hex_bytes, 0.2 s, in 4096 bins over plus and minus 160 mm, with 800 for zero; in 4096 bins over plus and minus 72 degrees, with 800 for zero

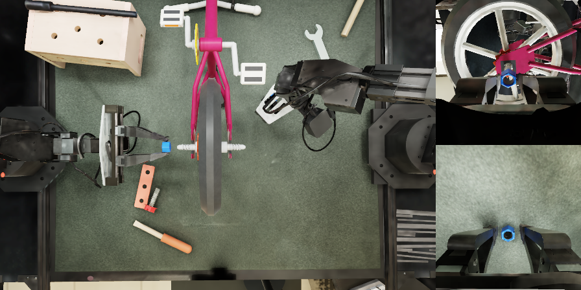R 148 690 121, 1 100 0, -73 1 -68, 29. L -100 526 3, 100 1 0, 0 -7 100, 19. Camera 704, 1 100 1, 100 -1 0

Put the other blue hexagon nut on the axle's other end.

7D27FC8098008008007D5800800800800800800CA0
